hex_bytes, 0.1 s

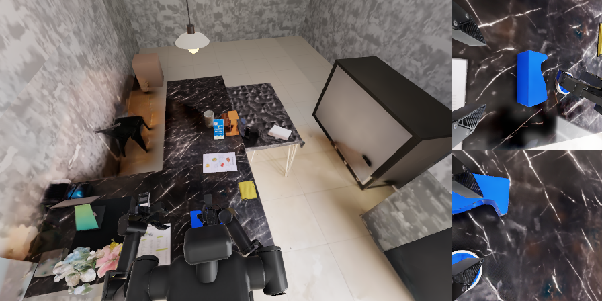R -141 1292 490, -20 90 39, 97 13 22, 90. L -373 1233 431, 49 86 12, 22 1 -97, 89. Camera 1397, -1 78 63, 100 1 0

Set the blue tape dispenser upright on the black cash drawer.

78671481E80679D8032077F27FF7F77FF7F080524E
